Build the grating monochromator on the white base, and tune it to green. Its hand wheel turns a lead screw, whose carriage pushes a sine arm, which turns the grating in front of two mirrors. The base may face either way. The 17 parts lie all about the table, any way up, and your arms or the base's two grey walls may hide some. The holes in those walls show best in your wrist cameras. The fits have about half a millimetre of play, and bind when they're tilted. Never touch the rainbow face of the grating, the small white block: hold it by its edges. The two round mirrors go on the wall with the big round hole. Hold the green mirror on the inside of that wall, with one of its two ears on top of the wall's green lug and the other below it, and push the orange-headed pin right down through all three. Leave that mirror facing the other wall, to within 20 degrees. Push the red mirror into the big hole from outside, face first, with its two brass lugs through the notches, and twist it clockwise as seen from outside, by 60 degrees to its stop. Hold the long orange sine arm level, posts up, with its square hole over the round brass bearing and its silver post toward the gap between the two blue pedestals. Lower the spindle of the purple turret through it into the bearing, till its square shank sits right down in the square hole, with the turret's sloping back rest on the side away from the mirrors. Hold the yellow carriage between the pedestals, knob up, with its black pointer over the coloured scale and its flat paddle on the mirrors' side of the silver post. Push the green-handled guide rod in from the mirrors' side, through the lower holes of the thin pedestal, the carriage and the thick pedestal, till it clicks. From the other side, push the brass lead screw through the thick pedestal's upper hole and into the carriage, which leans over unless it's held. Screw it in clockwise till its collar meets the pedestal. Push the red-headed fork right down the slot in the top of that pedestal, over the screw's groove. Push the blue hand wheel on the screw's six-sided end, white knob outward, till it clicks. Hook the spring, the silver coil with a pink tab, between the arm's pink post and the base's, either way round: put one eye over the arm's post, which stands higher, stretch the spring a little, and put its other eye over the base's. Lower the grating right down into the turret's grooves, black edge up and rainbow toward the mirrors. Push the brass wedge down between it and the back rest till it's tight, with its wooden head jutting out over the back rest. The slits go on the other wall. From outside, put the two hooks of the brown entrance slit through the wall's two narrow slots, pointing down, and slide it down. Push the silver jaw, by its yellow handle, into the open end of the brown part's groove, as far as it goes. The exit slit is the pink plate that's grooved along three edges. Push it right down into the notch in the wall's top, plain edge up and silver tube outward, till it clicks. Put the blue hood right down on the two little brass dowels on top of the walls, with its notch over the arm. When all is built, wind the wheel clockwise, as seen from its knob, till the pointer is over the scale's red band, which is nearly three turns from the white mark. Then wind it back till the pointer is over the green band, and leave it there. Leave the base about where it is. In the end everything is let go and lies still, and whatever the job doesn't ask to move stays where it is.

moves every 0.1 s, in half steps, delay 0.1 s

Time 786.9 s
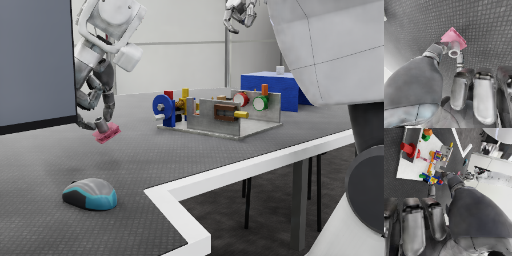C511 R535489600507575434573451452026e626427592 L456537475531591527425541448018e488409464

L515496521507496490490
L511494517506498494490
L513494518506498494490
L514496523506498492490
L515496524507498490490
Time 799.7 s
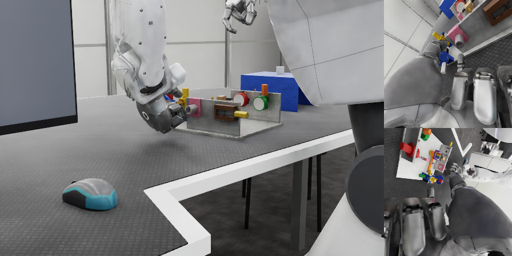C511 R535488600507575434572450452039e625424591 L492536529562505578501600492032e478437459

L499492499
L500492500
L500492500
L499492499
L499494499
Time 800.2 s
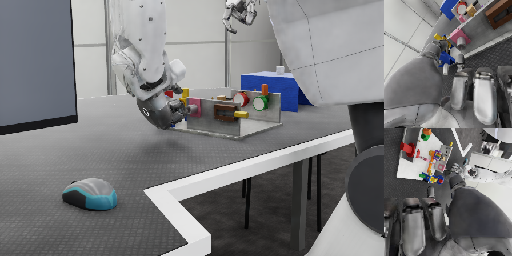C511 R535488600507575434572450452039e624423591 L492534529563505578501600492032e478435458

L500494500
L500494500
hold
hold
hold
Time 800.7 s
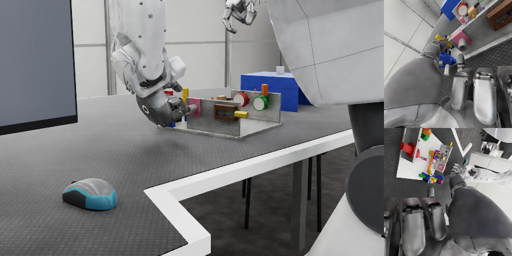C511 R535488600507575434572450452039e624423591 L492533529563505578501600492032e478434457

hold
L499496499501502501500e500498500
L492490500504506507500e500492497
L483480500506512514500e501486493
L475470497510516521500e501476490
L467462496513520527500e503470489
L463456494513524533500e506466486
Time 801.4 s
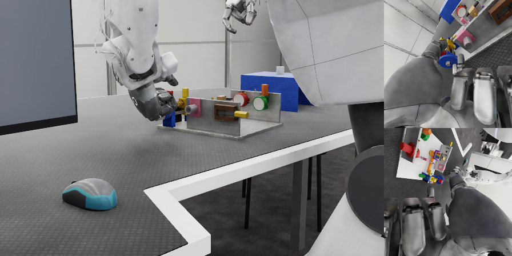C511 R535488600507575434572450452039e624423591 L488528529569510571488599498032e478430456

L460450491514526537500e507462482
L458446486515528538500e507460479
L455444480514532540500e510458476
L456442476513534541500e511458475
L458442472511534542500e514456472
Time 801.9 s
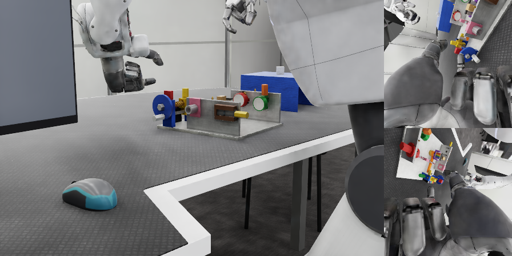C511 R535488600507575434572450452039e624423591 L478515524580529553456588518032e481420451

L458442466510536541500e516458470
L458444460507536541500e517460469
L461450455504534538500e518462468
L462454453501532535500e517468469
L463456452500530531500e518470470
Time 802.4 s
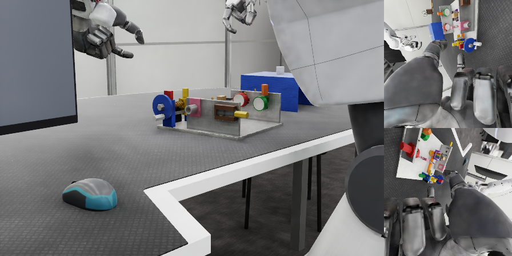C511 R535488600507575434572450452039e624423591 L467501513577557528437566541032e485409443

L468460453500526528500e517474472
L472468455497522525500e516478473
L475472460497520523500e514482477
L480478466497516517500e511486483
L486484474497510511500e509492486
